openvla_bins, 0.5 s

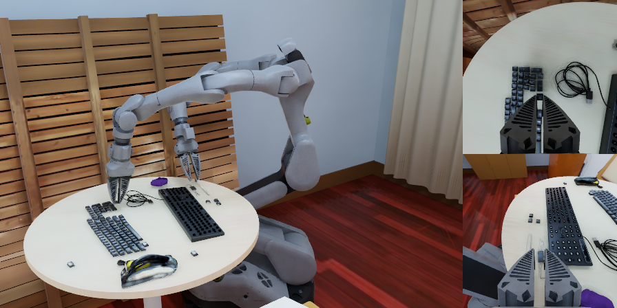R -163 100 1917, 24 94 -22, -91 14 -39, 26. L -445 178 1720, -17 92 35, 83 -6 56, 14. Base. Camera 809, 0 -94 -34

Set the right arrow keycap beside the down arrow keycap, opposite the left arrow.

110 110 151 128 128 126 58 162 120 135 126 132 127 19 128 128 128
